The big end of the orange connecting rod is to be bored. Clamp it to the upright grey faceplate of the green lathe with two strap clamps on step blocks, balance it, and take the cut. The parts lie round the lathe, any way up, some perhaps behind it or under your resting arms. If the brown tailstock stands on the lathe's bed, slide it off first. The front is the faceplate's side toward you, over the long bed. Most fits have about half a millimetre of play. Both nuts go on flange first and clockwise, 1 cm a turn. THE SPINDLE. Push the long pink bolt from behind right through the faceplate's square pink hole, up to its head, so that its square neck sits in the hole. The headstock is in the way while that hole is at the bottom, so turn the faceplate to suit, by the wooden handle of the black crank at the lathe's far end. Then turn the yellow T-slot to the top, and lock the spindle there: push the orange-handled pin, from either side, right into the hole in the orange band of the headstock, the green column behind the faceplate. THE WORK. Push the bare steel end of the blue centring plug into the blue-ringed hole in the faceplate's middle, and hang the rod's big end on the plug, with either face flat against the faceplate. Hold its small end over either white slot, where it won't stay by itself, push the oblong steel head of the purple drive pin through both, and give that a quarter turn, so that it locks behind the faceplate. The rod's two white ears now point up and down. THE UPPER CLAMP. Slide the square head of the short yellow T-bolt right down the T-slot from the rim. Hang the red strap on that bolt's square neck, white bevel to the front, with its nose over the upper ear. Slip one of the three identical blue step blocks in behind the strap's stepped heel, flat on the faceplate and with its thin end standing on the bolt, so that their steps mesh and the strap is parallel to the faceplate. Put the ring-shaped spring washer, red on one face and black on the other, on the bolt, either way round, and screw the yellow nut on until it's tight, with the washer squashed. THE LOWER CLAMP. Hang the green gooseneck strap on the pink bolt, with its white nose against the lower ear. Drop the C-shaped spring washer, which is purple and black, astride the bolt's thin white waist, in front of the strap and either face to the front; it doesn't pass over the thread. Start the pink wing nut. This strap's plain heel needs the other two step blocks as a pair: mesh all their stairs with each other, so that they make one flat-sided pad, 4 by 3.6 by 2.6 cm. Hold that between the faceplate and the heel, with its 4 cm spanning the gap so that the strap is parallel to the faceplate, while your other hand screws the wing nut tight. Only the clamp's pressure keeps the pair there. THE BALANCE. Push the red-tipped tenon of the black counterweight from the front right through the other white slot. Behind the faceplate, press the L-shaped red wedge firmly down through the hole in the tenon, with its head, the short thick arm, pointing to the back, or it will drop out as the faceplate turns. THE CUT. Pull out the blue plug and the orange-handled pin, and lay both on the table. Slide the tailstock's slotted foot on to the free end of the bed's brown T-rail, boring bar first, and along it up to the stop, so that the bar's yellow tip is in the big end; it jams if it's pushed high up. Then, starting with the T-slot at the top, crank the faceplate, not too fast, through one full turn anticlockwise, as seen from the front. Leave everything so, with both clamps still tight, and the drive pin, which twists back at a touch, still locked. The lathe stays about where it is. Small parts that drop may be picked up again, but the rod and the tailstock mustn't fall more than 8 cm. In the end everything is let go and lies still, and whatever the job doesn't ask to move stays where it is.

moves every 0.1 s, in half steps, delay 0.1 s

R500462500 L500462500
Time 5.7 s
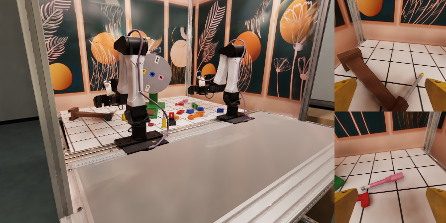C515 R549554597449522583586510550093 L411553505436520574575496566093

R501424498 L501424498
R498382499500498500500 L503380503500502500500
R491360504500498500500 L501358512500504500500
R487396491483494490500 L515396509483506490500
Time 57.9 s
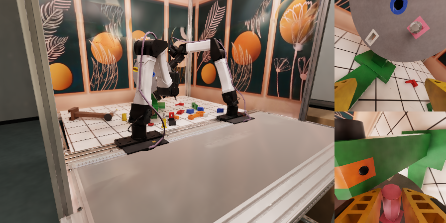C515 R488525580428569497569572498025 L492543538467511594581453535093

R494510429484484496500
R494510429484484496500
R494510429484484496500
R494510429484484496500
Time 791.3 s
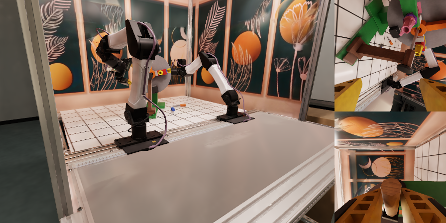C515 R481518610403496477496600498021 L453519506550549571530413539078

R503494497512496505500
R503496497512496505500
R496472493512496505500
R487450489511496503500
R483452490509496502500
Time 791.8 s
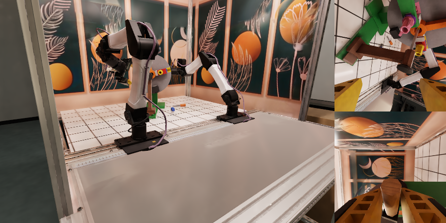C515 R481517610403496477496600498021 L453519506550549571530413539078

R479454491507496502500
R473454492505498503500
R471456491505498503500
R467460492
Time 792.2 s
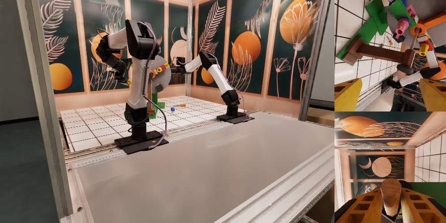C515 R480514610403497476498600497021 L453519506550549571530413539078

R463464491
R457470492505498503500
R452474492503496505500
R450480492503496505500
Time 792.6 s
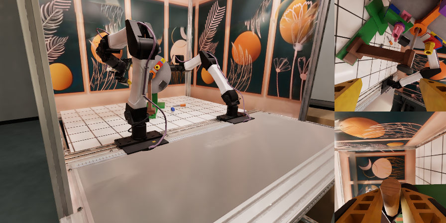C515 R477512610403499477500600496021 L453519506550549571530413539078

R450484492503498505500
R453490493503498505500
R451494494
R449498494
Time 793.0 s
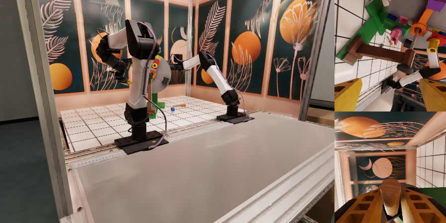C515 R475510610403499476500600496021 L453519506550549571530413539078

R447500495503500503500
R451502496
R457504494
R461506493
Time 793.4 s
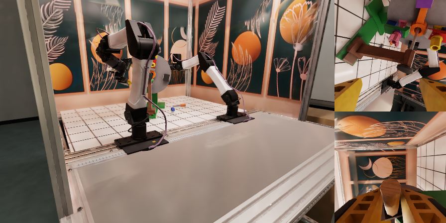C515 R473510610403499475500600496021 L453519506550549571530413539078

R461506493
R461506493
R462506495
R467506498
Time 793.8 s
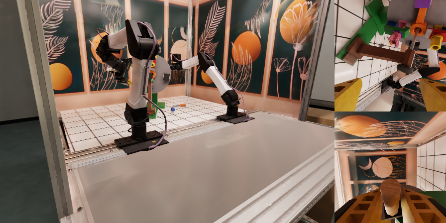C515 R472510610403499474500600496021 L453519506550549571530413539078

R473506499
R481506499
R487506499
R491506498
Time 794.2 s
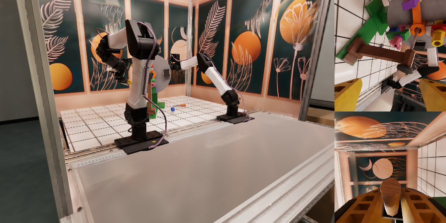C515 R469510610403498476499600496021 L453519506550549571530413539078

R494506500
R496506499
R498506499
R500504498
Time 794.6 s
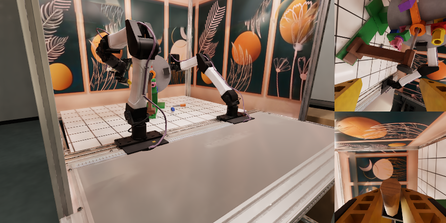C515 R469510610403498476499600496021 L453519506550549571530413539078

R500506500
R500504500
R500504498
R500504498
R500504498
R500504500
R500504500
R500504500
R500504498
R500504500
hold
R500504500500500500540
R500504500500500500540
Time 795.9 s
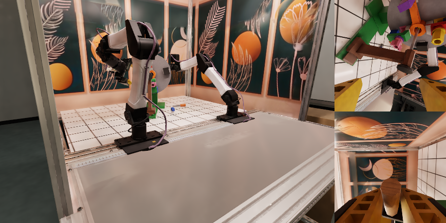C515 R468510610403498476498600498029 L453519506550549571530413539078

R502506500495498497532
R505510505493500496510
R508512508491500496506
R508512506491500496500
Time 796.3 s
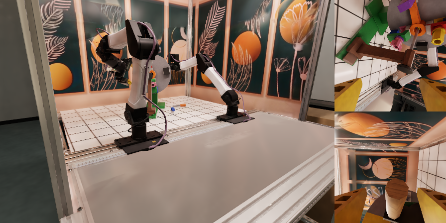C515 R467509609403497475496600501068 L453519506550549571530413539078

R508512506491500496500
R505512503493500496500
R532512510493498496500
R561512520495498495500
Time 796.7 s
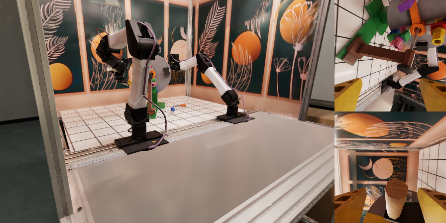C515 R467509609403497475497600500069 L453519506550549571530413539078

R587512525495500495500
R603492523
R586460507505496505500
R584450499508494506500
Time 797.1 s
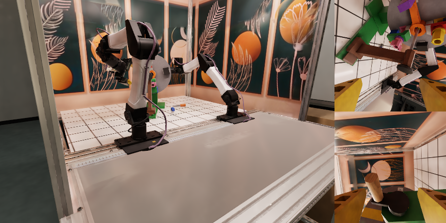C515 R478518616402500478502600492070 L453519506550549571530413539078

R579440488512492507500
R580436482514490507500
R575432485515492509500
R568436485515492509500
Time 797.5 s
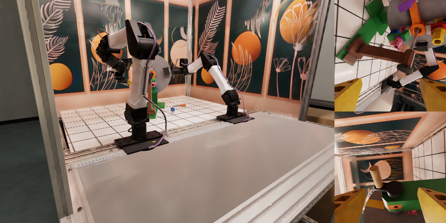C515 R489518619402500479502600491070 L453519506550549571530413539078

R557444481512492507500
R548448477512492505500
R542448477511494503500
R538446478511494503500
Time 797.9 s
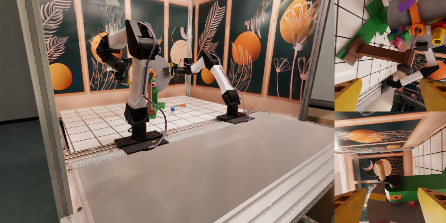C515 R496518621402499478500600492070 L453519506550549571530413539078

R536446478512494505500
R536450478511494503500
R534454479509496504500
R532454479509496504500
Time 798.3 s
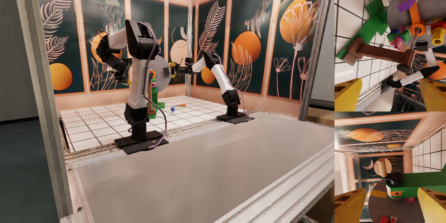C515 R499517621403498477500600493070 L453519506550549571530413539078

R528452478509496504500
R521450478509496504500
R519450477509496504500
R517450477509496504500
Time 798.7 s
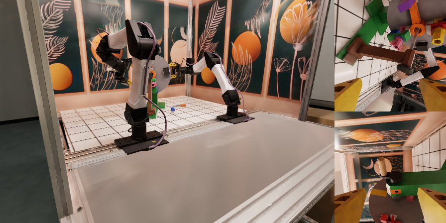C515 R500517621403498477500600492070 L453519506550549571530413539078

R517450477509496504500
R517450477511496503500
R513452480511496503500
R511464485509498502500
R504488493
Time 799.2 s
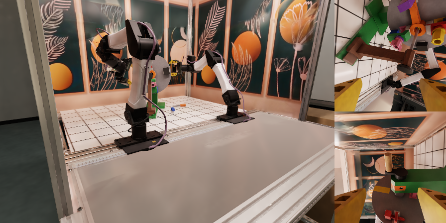C515 R502511619403498476498600496070 L453519506550549571530413539078

R500508500
R497520505493500498500
R498518507493500498500
R497516505493500498500
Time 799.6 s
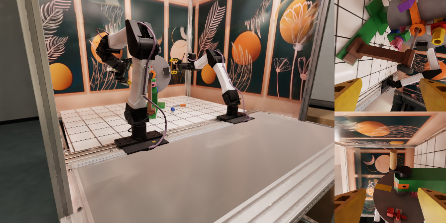C515 R503508618403497475498600500070 L453519506550549571530413539078

R497516505
R497514505
R497514505
R497514505
R497514505
R497514505
R499512504
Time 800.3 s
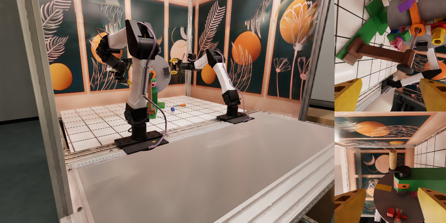C515 R503509618403498475498600498070 L453519506550549571530413539078

R499508504
hold
hold
hold
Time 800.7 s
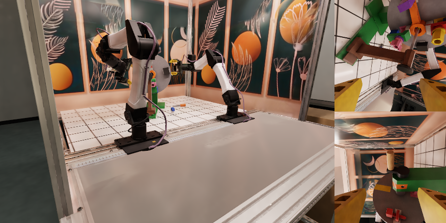C515 R502510618403498475499600496070 L453519506550549571530413539078

hold
hold
hold
hold
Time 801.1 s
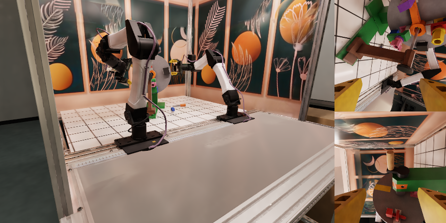C515 R502510618403498475499600496070 L453519506550549571530413539078

hold
hold
hold
hold
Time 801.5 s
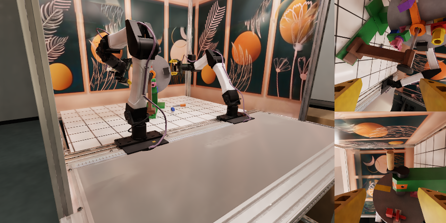C515 R503510618403498475499600496070 L453519506550549571530413539078

hold
hold
hold
hold
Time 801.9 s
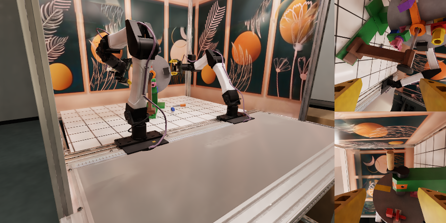C515 R503510618403498475499600496070 L453519506550549571530413539078

done
